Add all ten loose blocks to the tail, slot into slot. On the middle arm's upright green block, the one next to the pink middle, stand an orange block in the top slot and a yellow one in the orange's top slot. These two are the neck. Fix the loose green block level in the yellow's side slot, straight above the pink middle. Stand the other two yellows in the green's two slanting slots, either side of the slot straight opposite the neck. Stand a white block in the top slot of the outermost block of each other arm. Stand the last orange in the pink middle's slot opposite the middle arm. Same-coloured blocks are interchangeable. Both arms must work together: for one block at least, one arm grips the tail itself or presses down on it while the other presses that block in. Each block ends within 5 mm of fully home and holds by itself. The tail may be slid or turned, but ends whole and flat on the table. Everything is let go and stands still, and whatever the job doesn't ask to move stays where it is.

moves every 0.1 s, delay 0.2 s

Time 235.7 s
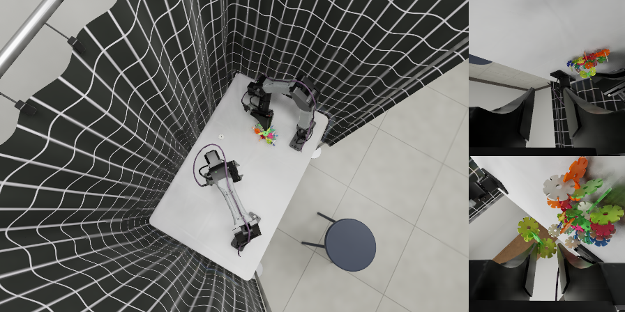C578 R542827354489564424551569551030 L506800294527595516468493594044

R495509504504499504490
R495508504503499503490
R495508504503499503490
R495507504503499503490
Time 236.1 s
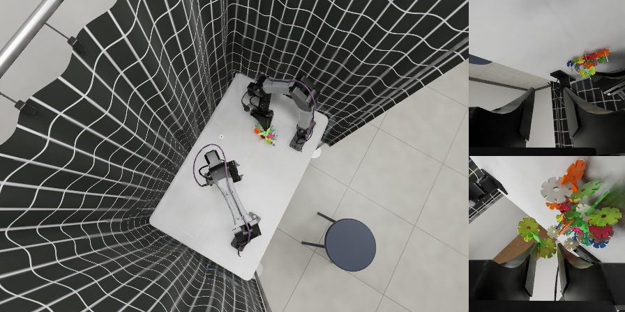C578 R542827354488564424550569551030 L506800294527595516468493594044

R495506503503499503490
R497505503503499502490
R499503502
R500502501
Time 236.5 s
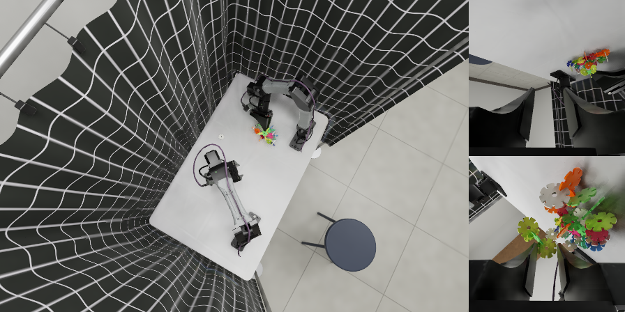C578 R541829355487565426548570553030 L506800294527595516468493594044

hold
hold
hold
hold
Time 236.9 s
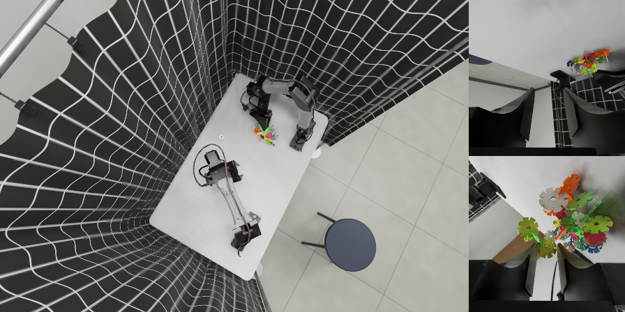C578 R540829355486566426548570553030 L506800294527595516468493594044

hold
hold
hold
R500500498
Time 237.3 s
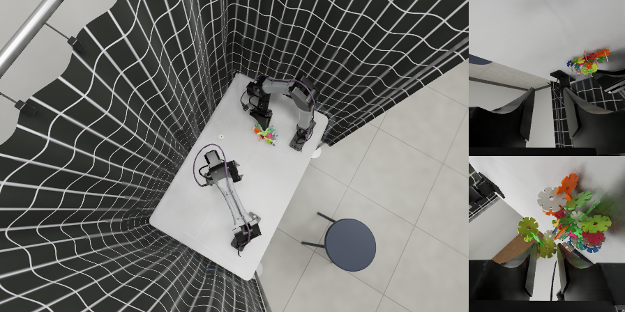C578 R541829355487566426548569554030 L506800294527595516468493594044

R500501498
R500502498
R499503499
R499503500
R499504500
R499503500
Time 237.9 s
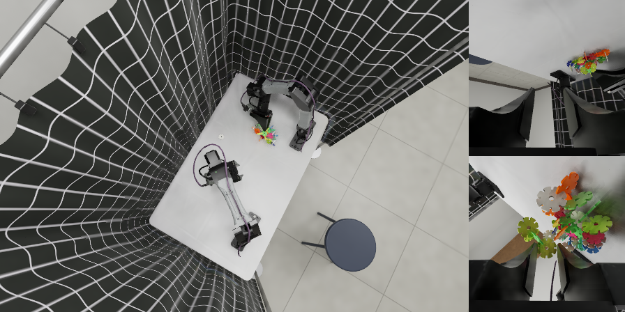C578 R541830355487566426548569554030 L506800294527595516468493594044

R499503500
R498502500
R499502500
hold
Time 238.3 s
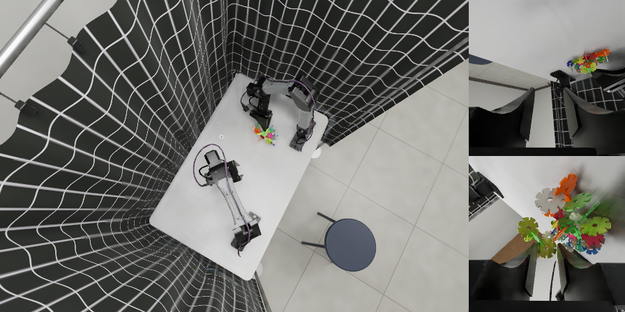C578 R541830355487567426548569554030 L506800294527595516468493594044

hold
hold
hold
hold
hold
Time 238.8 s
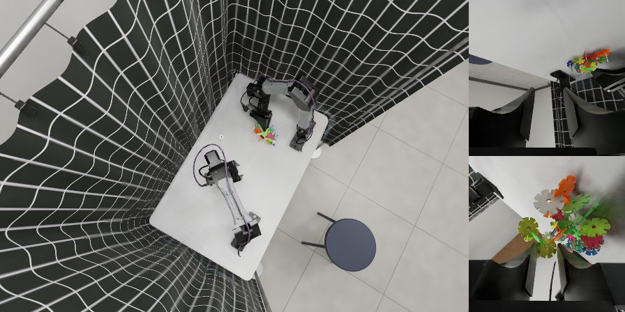C578 R541831355487566426548569554030 L506800295527595516468493594044

R500501500
R500502500
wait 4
R500502500
R500503500
R499503501
R499504502
R499509505503499502490
R499515509506497503490
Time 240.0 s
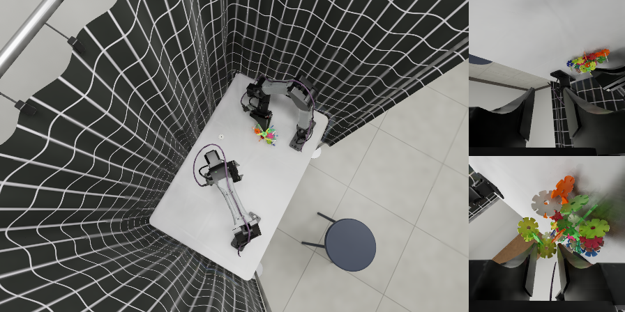C578 R541831354487566426549569553030 L506800295527595516468493594044

R498525516512495505490
R497534523517492506490
R496539527520491507490
R495545532523490508490
R495544532523490508490
R496541531522490508490
R497528522515493506490
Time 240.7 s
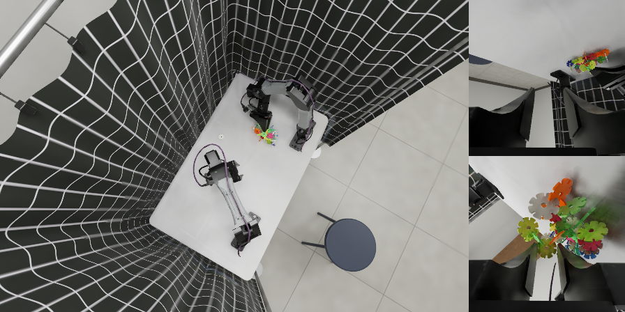C578 R541832354487566426549569553030 L506800295527595516468493594044

R499516512508496504490
R499506506504498503490
R499496501500500501490
R499497501
R499498502
R499498502
R499498502
R499498502
R499498502
R499498502
R499498502
R499497502
R499496502
R499496502501500501515
R499496502501500501515
R499496502501500501514
R499496502
R499496502
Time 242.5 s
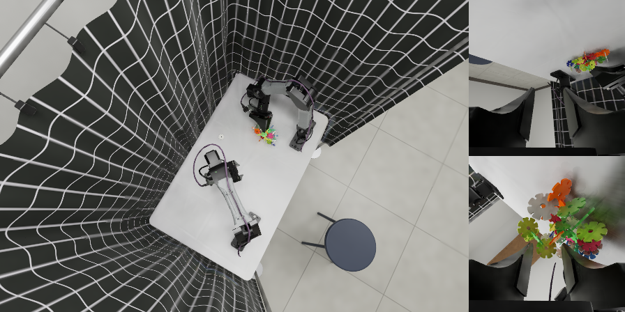C578 R541833354487566426549569553044 L506800295527595516468493594044

R499496502
R499496501
R502493503
R504490505499499500500
R507486510
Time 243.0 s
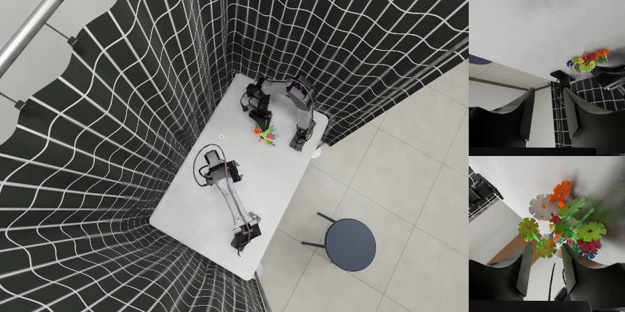C578 R540832355487566426548569554044 L506800295527595516468493594044

R509483514498500497500
R510483516501498496500
R510483516504497495500
R501486509512493495500
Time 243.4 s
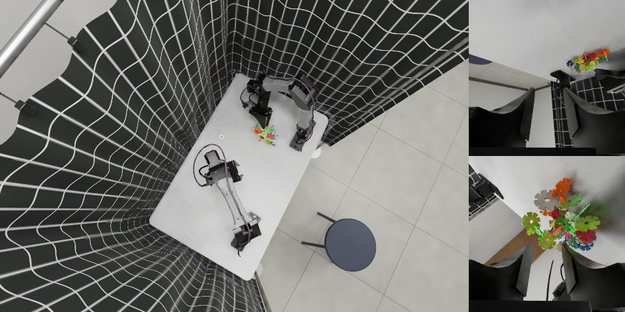C578 R540828360485568428546569556044 L506800295527595516468493594044

R492488504518491495500
R478487498527490497500
R469486494533490498500
R461490496538493502500
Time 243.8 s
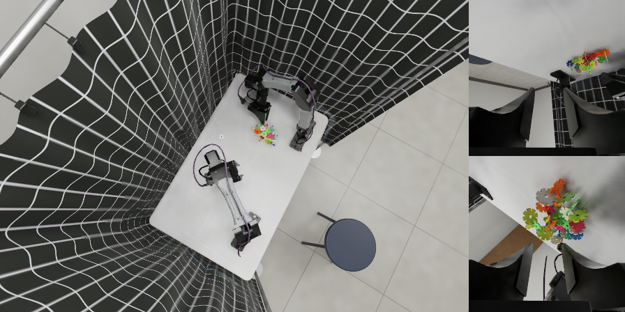C578 R537824363492579440538558571044 L506800295527595516468493594044

R455495502541497507500
R450501506541501513500
R446504508541504518500
R441503509540506525500
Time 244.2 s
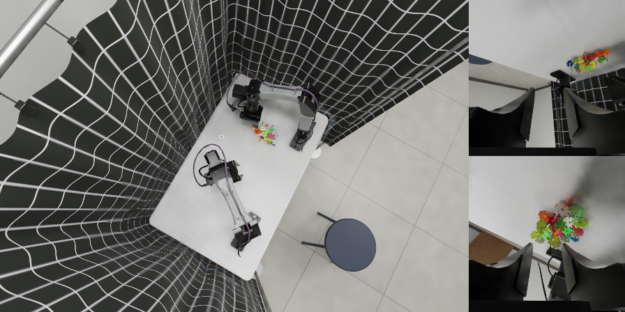C578 R527820358494596471524530592044 L506800295527595516468493594044

R436501508539508530500
R436501507536511535500
R435501506533513538500
R434500505528516542500
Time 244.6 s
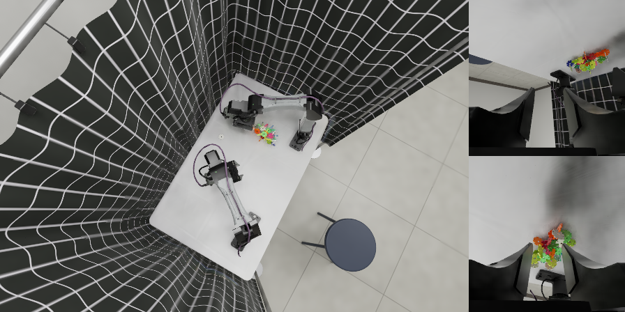C578 R514820356473596505518499598044 L506800295527595516468493594044

R430496504524517547500
R430495502518518551500
R431494500513519554500
R436495499508518552500
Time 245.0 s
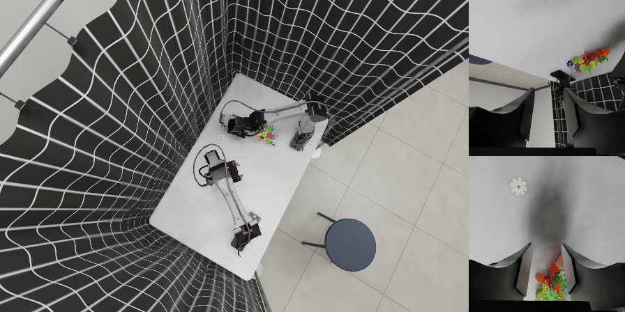C578 R501826354447579531527481594044 L506800295527595516468493594044

R441497498504517549500
R451504499501515541500
R460509499499513536500
R471508499498510528500
